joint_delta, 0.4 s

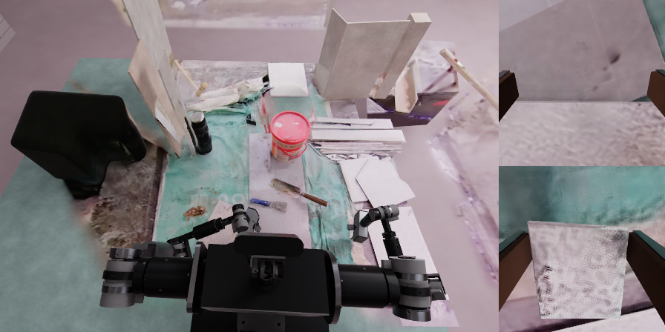R joints 107 -56 -101 -99 38 108 -64, 329 -501 60, -1 0 -100, 98 -20 0, 52. L joints -102 -98 159 -96 -20 93 36, 307 29 66, -10 -29 -95, -94 34 0, 74. Camera -108 30 1496, 51 3 -86, 4 -100 -1

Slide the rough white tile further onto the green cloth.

R500500500500500500501460 L532488498481539529510500
